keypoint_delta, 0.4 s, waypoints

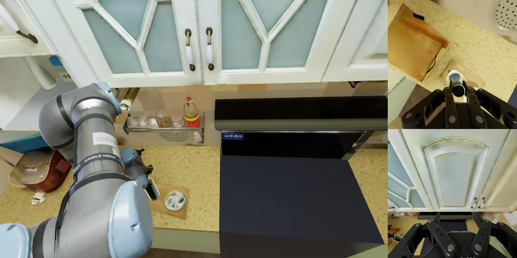R 560 98 321, 7 55 83, 100 0 -8, 88. L -397 1036 549, -7 98 16, 91 0 41, 31. Camera 1292, -8 76 65, 99 11 0

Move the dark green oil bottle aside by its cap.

R500500500 L501494500472500487527500512
